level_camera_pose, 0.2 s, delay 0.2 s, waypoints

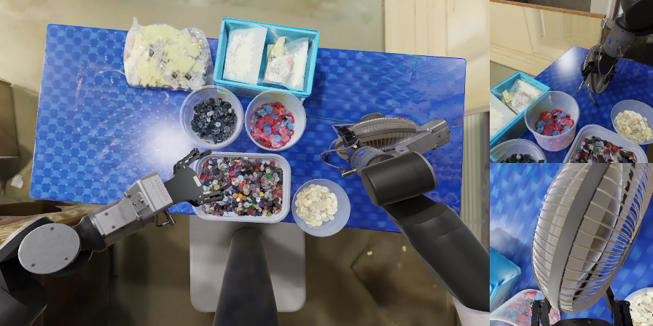R 246 582 48, 11 96 25, 37 20 -91, 65. L -65 463 -10, 72 57 39, 48 0 -88, 69. Camera 715, -1 100 1, 100 1 0
R561645262511596525537520409065 L484616248572557539548500412069

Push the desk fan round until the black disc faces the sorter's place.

R573646273516596523524519405065 L484616248572558539548500412070
